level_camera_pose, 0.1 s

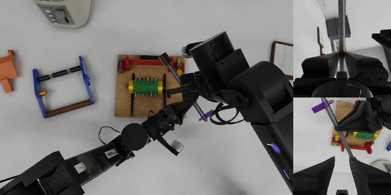R 118 534 163, -13 94 33, -98 -7 -19, 28. L 123 615 140, 83 -6 55, 4 -98 -17, 12. Camera 759, 0 97 24, 100 0 0
R530633291487594533402493481028 L531654285583494555504402483012

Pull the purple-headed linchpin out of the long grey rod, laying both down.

R532635288488595530401488499027 L531654285583494555504402483000
